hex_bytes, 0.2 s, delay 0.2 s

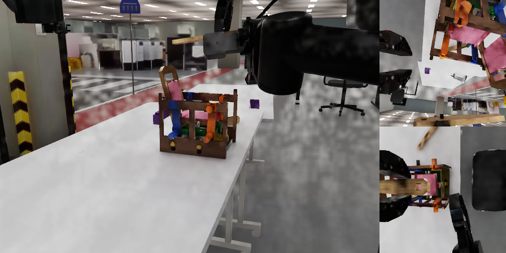R 88 -20 921, -16 98 -9, -31 -14 -94, 30. L 162 82 847, 3 41 91, -5 -91 41, 26. Camera 318, 0 27 96, 100 0 0

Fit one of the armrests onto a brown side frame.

88E6E48F98AF80E7EEFFF80680080580A7FF804BB4
